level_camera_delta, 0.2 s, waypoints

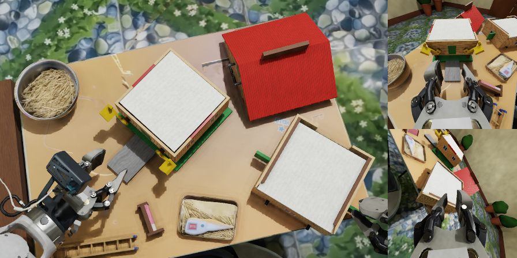R 284 835 73, -77 21 60, 31 -69 65, 19. L -145 863 158, 64 26 72, 75 0 -67, 46. Camera 949, 0 97 25, 100 0 0

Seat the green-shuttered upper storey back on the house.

R524522490467506511500 L500500500500500500501
